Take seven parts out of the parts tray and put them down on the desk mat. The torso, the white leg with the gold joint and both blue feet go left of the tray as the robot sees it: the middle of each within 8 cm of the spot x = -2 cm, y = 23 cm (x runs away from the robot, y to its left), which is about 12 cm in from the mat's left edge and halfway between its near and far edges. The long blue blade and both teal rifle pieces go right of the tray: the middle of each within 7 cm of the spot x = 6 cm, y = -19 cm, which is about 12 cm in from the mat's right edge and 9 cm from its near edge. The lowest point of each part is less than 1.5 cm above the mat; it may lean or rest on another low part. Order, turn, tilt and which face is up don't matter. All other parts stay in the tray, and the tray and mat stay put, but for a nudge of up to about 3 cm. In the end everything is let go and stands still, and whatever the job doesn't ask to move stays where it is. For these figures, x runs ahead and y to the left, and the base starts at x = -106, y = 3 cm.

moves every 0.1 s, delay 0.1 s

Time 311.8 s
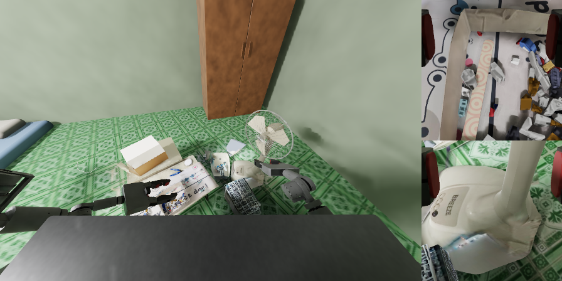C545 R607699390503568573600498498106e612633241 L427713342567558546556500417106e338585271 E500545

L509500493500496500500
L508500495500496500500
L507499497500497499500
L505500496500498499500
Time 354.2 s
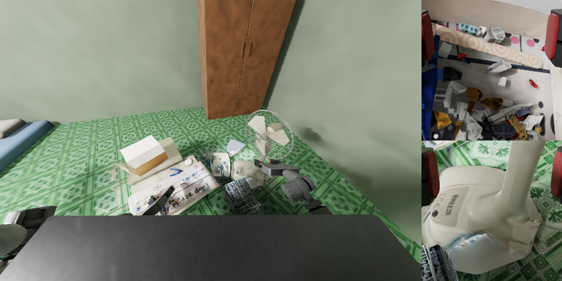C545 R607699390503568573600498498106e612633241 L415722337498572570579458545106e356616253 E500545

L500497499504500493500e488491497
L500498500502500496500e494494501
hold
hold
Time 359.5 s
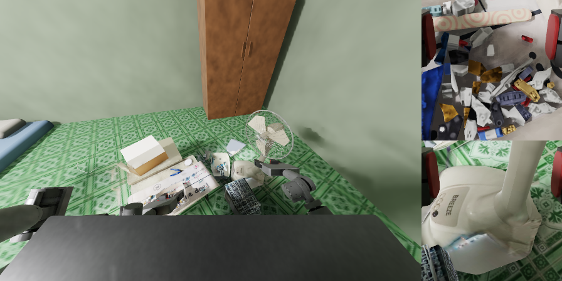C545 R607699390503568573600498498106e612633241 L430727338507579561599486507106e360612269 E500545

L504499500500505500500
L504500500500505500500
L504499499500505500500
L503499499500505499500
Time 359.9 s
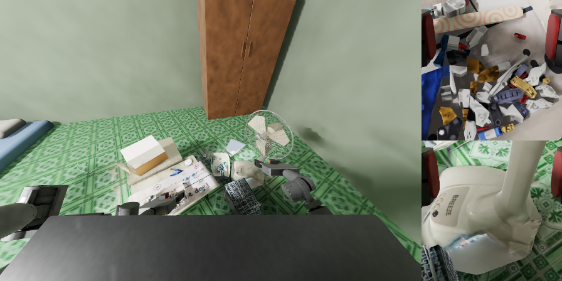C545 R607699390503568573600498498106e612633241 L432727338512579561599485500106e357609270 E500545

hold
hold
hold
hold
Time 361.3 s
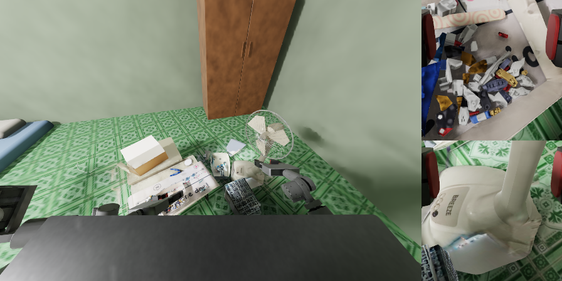C545 R607699390503568573600498498106e612633241 L432719334528575560595468497106e343599265 E500545

L503498493499500493500e492492496
L503498494500500494500
L501499497500500497500
L501502498
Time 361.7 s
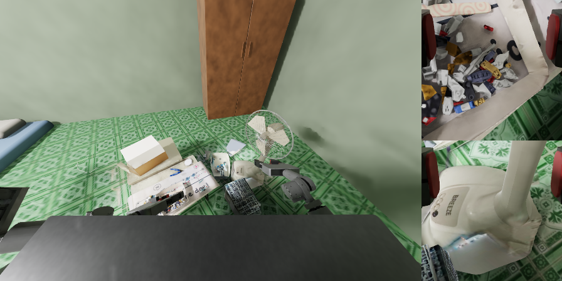C545 R607699390503568573600498498106e612633241 L434718332534573559591459497106e341596262 E500545

L502503498
L503503498
L501504499
L500504500
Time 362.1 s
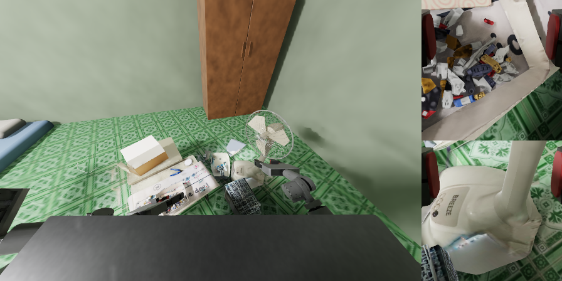C545 R607699390503568573600498498106e612633241 L434719330535573559591459497106e341597262 E500545

L500502500
hold
L498501500
L497500500
L496500500
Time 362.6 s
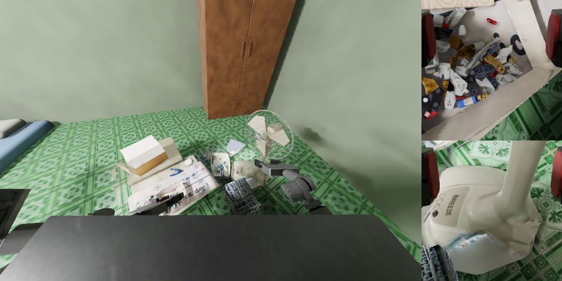C545 R607699390503568573600498498106e612633241 L434720331534573559591459497106e341597262 E500545

L498500500
L498500500e500497505
L497500499e500497505
L497500500
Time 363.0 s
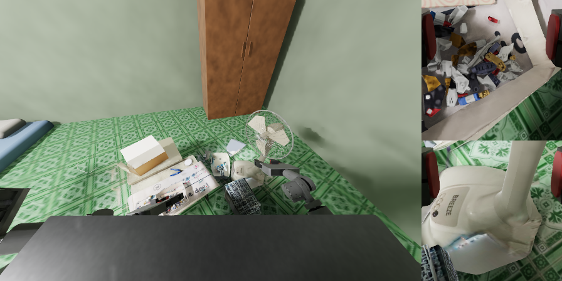C545 R607699390503568573600498498106e612633241 L433720330535573559591459497106e341596262 E500545

L496500500
L498500500
L498501500
L496501500
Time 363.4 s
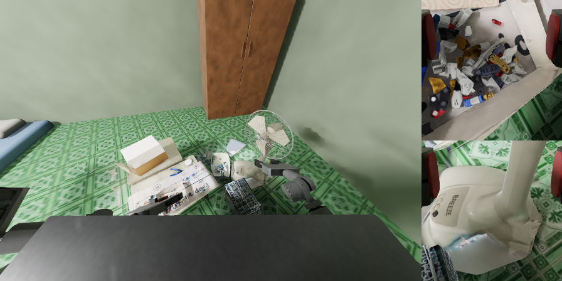C545 R607699390503568573600498498106e612633241 L432720330535573559591459497106e340596262 E500545

L496500500
hold
hold
hold
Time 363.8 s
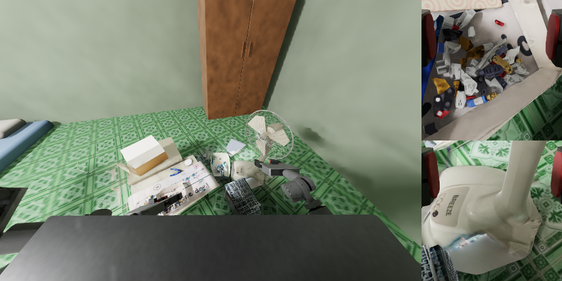C545 R607699390503568573600498498106e612633241 L431720330535573559591459497106e340595262 E500545

hold
L503500500
L506499501
L507499501
L505500500
L504501500
L504502501
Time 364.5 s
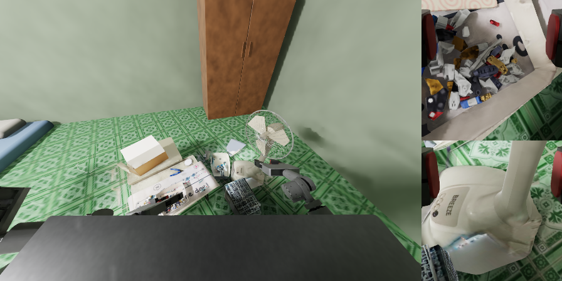C545 R607699390503568573600498498106e612633241 L433720331535573559591459497106e341596263 E500545

L504501500
L501502500
L500503500
hold
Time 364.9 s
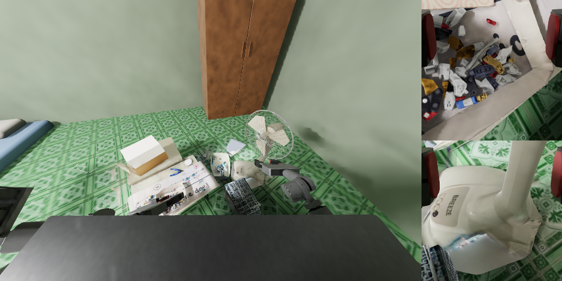C545 R607699390503568573600498498106e612633241 L434720331535573559591459497106e342597263 E500545

hold
L498501500
L496501500
L496500500
L498500499
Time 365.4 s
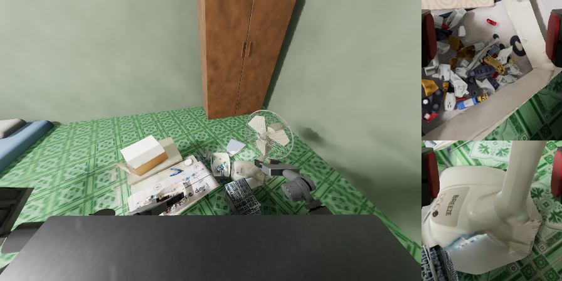C545 R607699390503568573600498498106e612633241 L434720331535572559591459496106e342597263 E500545

L497500500e500497505
L496500500e500497505
L496500500
L497500500
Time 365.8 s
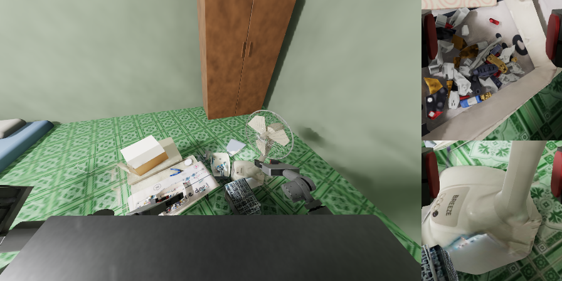C545 R607699390503568573600498498106e612633241 L433720331535573559591459496106e341596264 E500545

L497500500
L496500499
L497500499
L498501500
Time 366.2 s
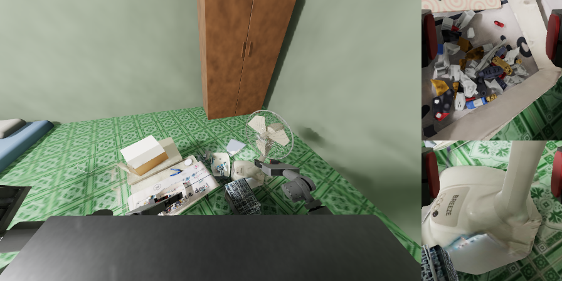C545 R607699390503568573600498498106e612633241 L431720331535572560591459497106e341595263 E500545

hold
hold
hold
L497500500500498500500
L494499500500496500500
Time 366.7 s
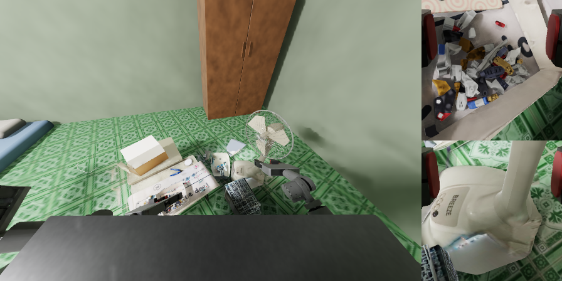C545 R607699390503568573600498498106e612633241 L431720331535572560591459497106e340595263 E500545

L492500500500495500500
L492500501500495500500
L493500501500495500500
L493500500500495500500
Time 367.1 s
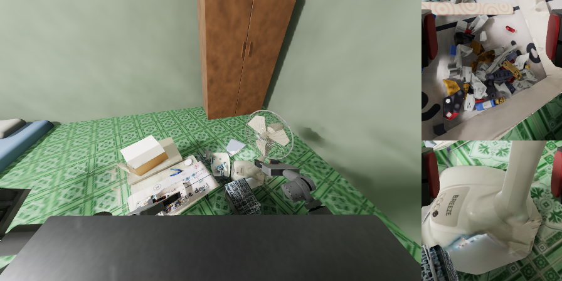C545 R607699390503568573600498498106e612633241 L427720331530573562591459503106e341596262 E500545

L495501500500497500500
L497501500500498500500
L499497500
L501495500500499502500
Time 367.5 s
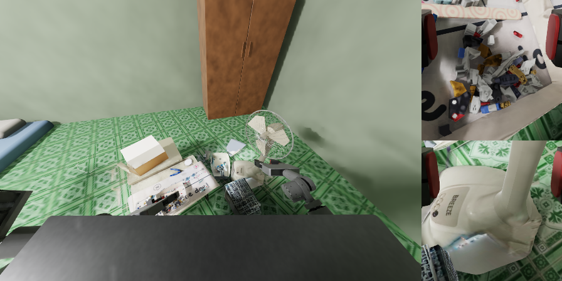C545 R607699390503568573600498498106e612633241 L425720331527573563591459508106e341598261 E500545

L503497500500499504500e509504513
L503500501499499505500e512507515
L504500502499499505500
L504500501500499505500
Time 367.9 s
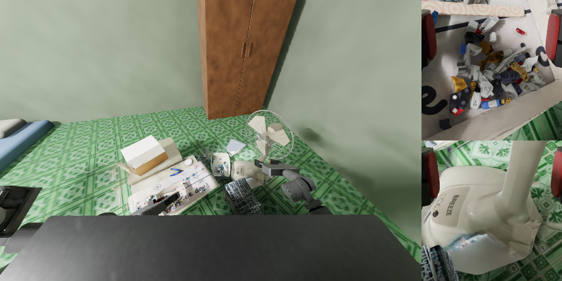C545 R607699390503568573600498498106e612633241 L426720331522575563593465510106e344599265 E500545

L504500500500499504500
L504500500500499504500
L504500501499499504500
L502500501e510503511
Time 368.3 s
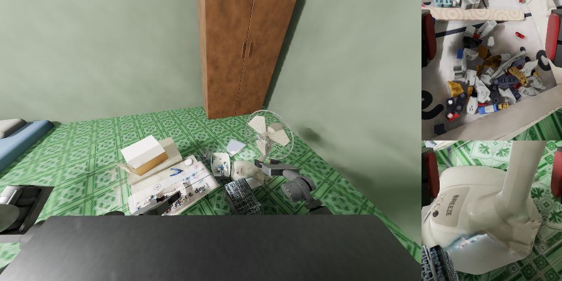C545 R607699390503568573600498498106e612633241 L428720331516576563595471511106e349604268 E500545

L502501500500499503500e512505512
L503501501500498505500
L503502501499498505500
L504503500499499504500
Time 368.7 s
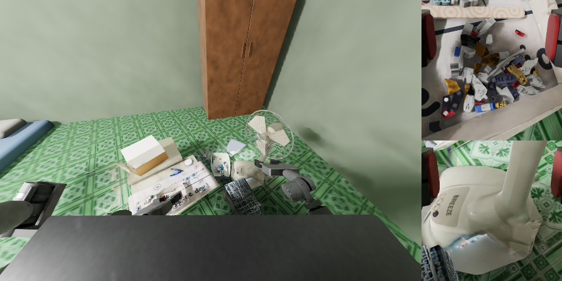C545 R607699390503568573600498498106e612633241 L429720332511577563596476513106e355607272 E500545

L503502500499499505500
L503502501499499505500
L502501500
hold
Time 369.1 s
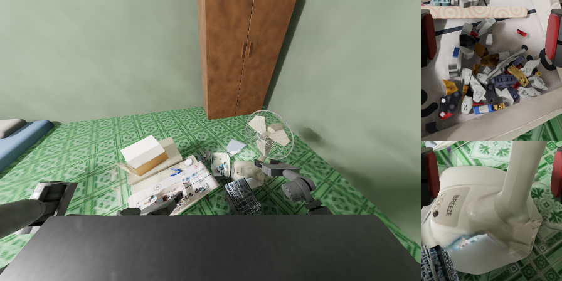C545 R607699390503568573600498498106e612633241 L430720332505578562597482515106e362610274 E500545

hold
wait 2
L495497500497496505500
L490493499494493509500
L494494499496495506500
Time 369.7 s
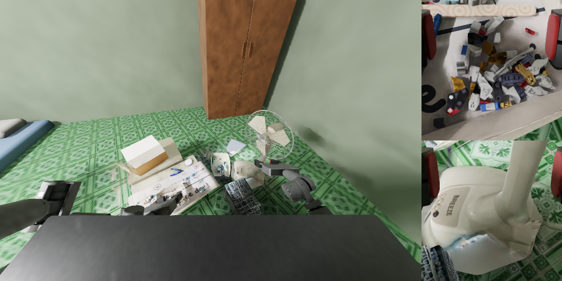C545 R607699390503568573600498498106e612633241 L428720332498581559597488519106e366612276 E500545

L494495499496495508500
L490494498493493511500
L493495497494494508500
L494496497496495506500
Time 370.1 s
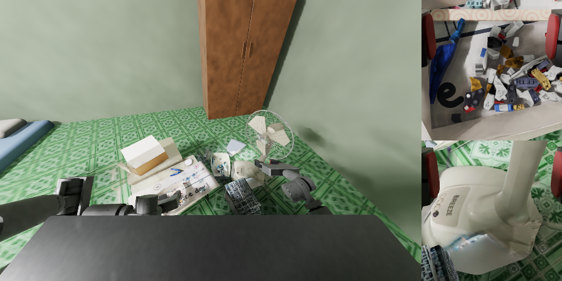C545 R607699390503568573600498498106e612633241 L425717332483583553596502528106e377614281 E500545

L489497496495495508500
L490497496495495507500
L489499495495495505500
L488501495495496505500
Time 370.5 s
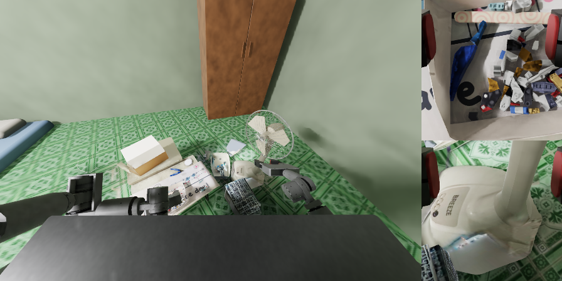C545 R607699390503568573600498498106e612633241 L421716330471584545593514534106e386615283 E500545

L488502494496496505500
L488502494496496504500
L488501494496496504500
L488501494496496505500
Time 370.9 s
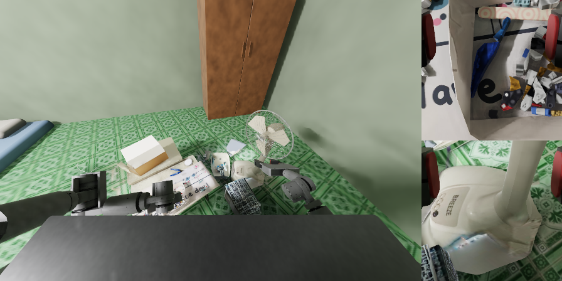C545 R607699390503568573600498498106e612633241 L415717328462585538589522539106e390615285 E500545

L488502494495497505500
L488503494495497504500
L488502494496496504500
L489502494496496504500
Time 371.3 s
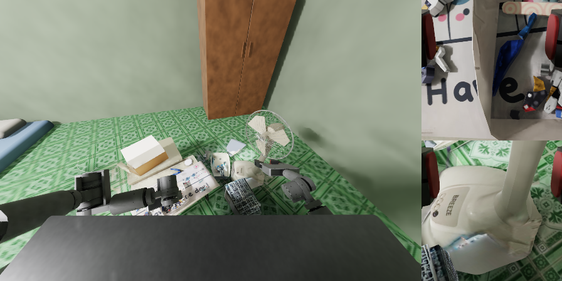C545 R607699390503568573600498498106e612633241 L410717326455584530585531542106e393614286 E500545

L494501496498498502500
L497504498499499502500
L496508498
L497509498498499501500
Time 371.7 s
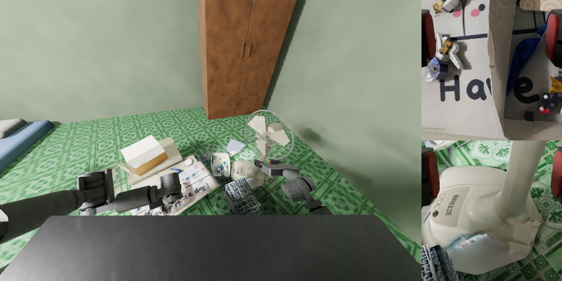C545 R607699390503568573600498498106e612633241 L407718324450583525583536543106e396614286 E500545

L498506499
L499505500
L501507501
L500507500
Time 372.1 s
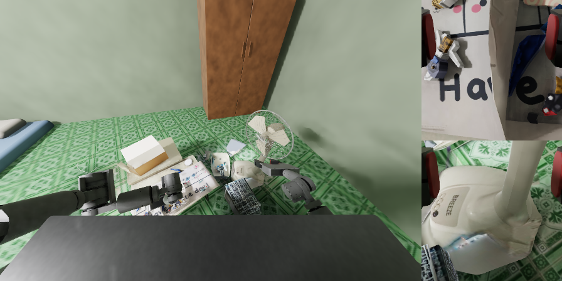C545 R607699390503568573600498498106e612633241 L406721323449583524582538544106e397615285 E500545

L500506500
L500505500
L502502501
L504500502
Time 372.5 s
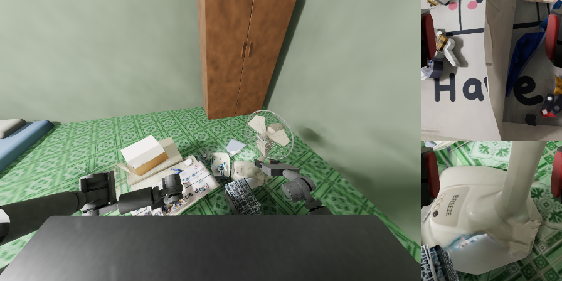C545 R607699390503568573600498498106e612633241 L406723323449583523582538544106e398615285 E500545

L504500503
L502501502
L502500501
L503500502
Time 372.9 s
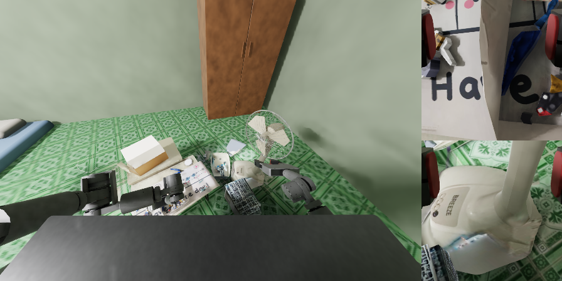C545 R607699390503568573600498498106e612633241 L407724324449583523582538543106e399615285 E500545

L504500502
L503500502
L503500502
L503500502
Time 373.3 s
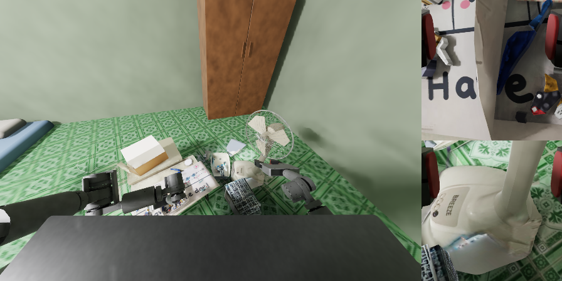C545 R607699390503568573600498498106e612633241 L408724324449583523582538543106e400615285 E500545

L504500503
L503500503
L504500502
L503501502
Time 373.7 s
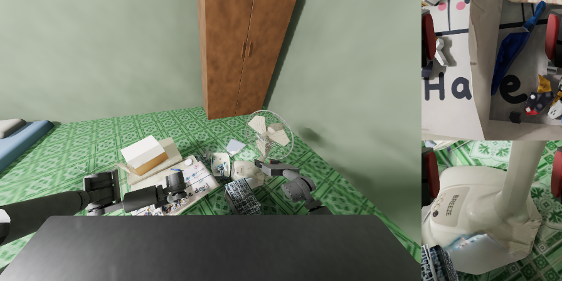C545 R607699390503568573600498498106e612633241 L410724325449583523582538543106e402615285 E500545

L502501502
hold
hold
hold
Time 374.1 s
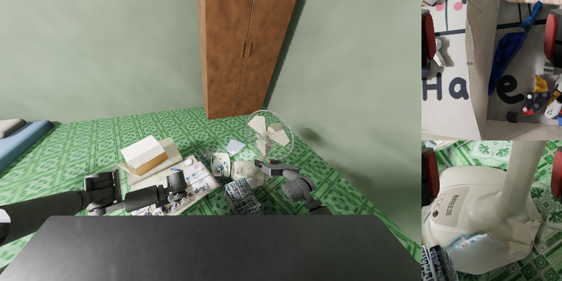C545 R607699390503568573600498498106e612633241 L410724326449583523582538543106e403615286 E500545

L503500502
L505500503
L508500505
L510500507
L511500508
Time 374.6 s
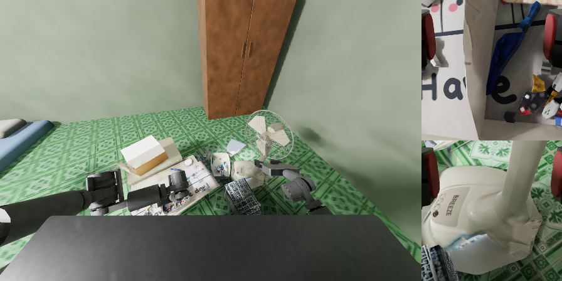C545 R607699390503568573600498498106e612633241 L413724327449583523582538543106e405614286 E500545

L511500508
L511500507
L511500507
L508500506
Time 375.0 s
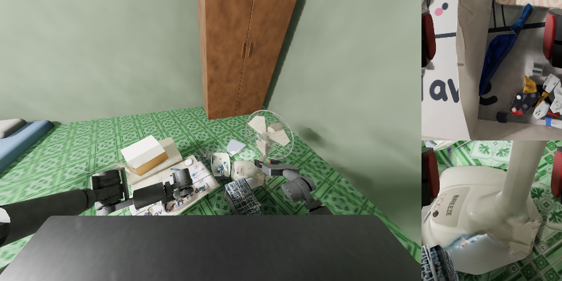C545 R607699390503568573600498498106e612633241 L417724331449583523582538544106e410613287 E500545

L507500505
L503494502
L500488500
L498487499
